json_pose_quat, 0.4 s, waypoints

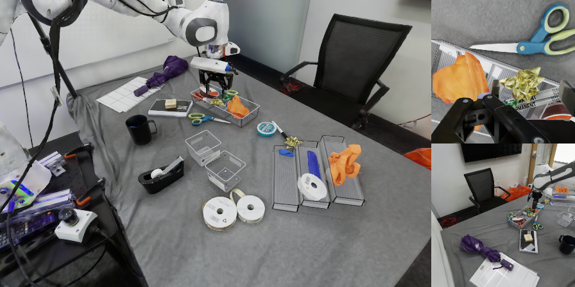R 731 -4 122, -5 3 -100, -52 85 6, 70. Camera 266 -730 624, 39 63 -68, 82 -57 -5
{"arm": {"position": [0.731, -0.004, 0.122], "rotation": [0.022, 0.269, -0.963, -0.023], "gripper": 0.070}}

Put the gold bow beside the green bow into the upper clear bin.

{"arm": {"position": [0.736, -0.001, 0.072], "rotation": [0.006, 0.276, -0.961, -0.017]}}
